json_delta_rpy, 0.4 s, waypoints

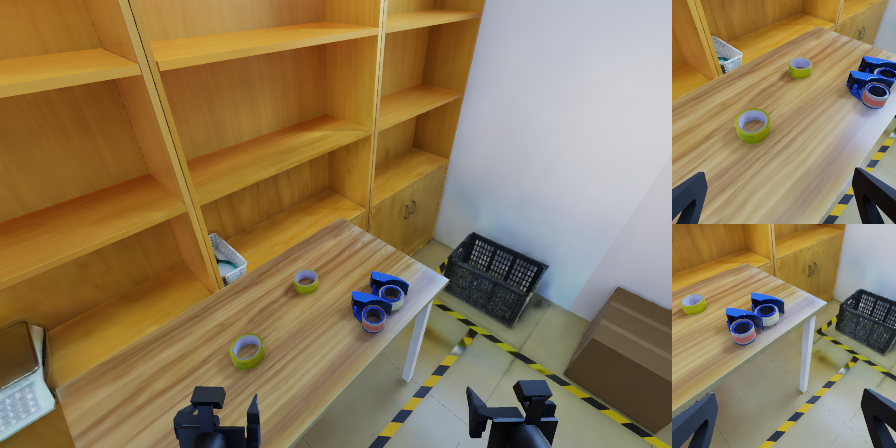R 450 -232 359, 94 4 -34, 3 -100 -3, 89. L 438 254 350, 92 0 -38, -1 -100 -1, 89. Base. Head 0 38. Camera 154 61 976, 79 0 -61, 0 -100 0

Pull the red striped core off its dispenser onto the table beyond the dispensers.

{"right": {"position": {"x": 0.1, "y": 0.0, "z": -0.2}}, "left": {"rotation": {"roll": 0.0, "pitch": 0.1, "yaw": 0.0}}, "base": {"forward": 11.2, "left": -16.5, "turn_left": 1.2}}
